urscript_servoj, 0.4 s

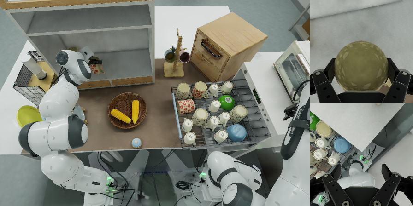R joints -34 -46 -10 -115 -9 69 4, 137 -585 431, -1 0 -100, -73 -68 1, 88. L joints -15 7 15 -113 -29 156 35, 725 392 237, 63 -13 -77, -19 -98 0, 80. Camera -89 18 1090, 49 -2 -87, -5 -100 0
servoj([-0.5895, -0.8092, -0.1829, -2.0122, -0.1540, 1.2000, 0.0667]) # right
rq_move(0) # right
servoj([-0.2627, 0.1197, 0.2609, -1.9682, -0.5100, 2.7219, 0.6063]) # left
rq_move(23) # left

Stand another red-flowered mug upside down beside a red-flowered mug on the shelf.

servoj([-0.1398, 0.5027, 0.2588, -1.4792, -0.5966, 2.5811, 0.6367]) # left
rq_move(139) # left
